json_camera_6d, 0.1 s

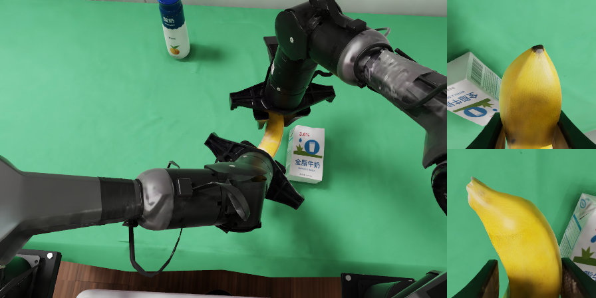R 86 -51 633, -7 42 91, 99 -9 11, 39. L 58 24 603, 20 -12 97, -81 -58 9, 28. Camera 695, 0 -36 -93
{"right": {"position": [0.086, -0.051, 0.633], "rotation": [-0.127, -0.904, 0.408, 0.990, -0.088, 0.113], "gripper": 0.039}, "left": {"position": [0.058, 0.024, 0.603], "rotation": [-0.551, 0.807, 0.212, -0.810, -0.578, 0.094], "gripper": 0.028}}

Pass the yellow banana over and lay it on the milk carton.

{"right": {"position": [0.086, -0.051, 0.632], "rotation": [-0.129, -0.904, 0.408, 0.989, -0.090, 0.114], "gripper": 0.062}, "left": {"position": [0.059, 0.025, 0.602], "rotation": [-0.548, 0.810, 0.208, -0.813, -0.574, 0.097], "gripper": 0.019}}
